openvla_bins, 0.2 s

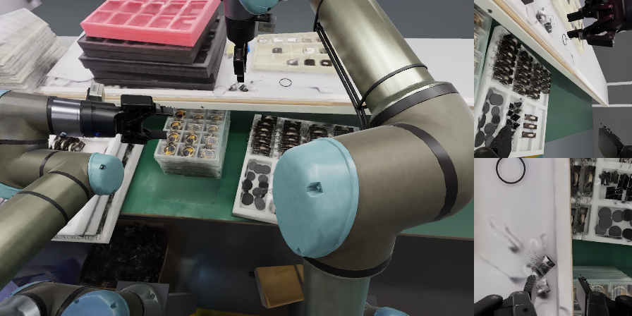R 14 -262 661, 3 53 85, -12 84 -52, 45. L -165 -82 519, 88 -1 48, 42 -49 -77, 87. Camera 753, -3 -53 -85

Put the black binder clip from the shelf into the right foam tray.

126 126 130 128 128 128 133 128 128 128 128 128 128 254
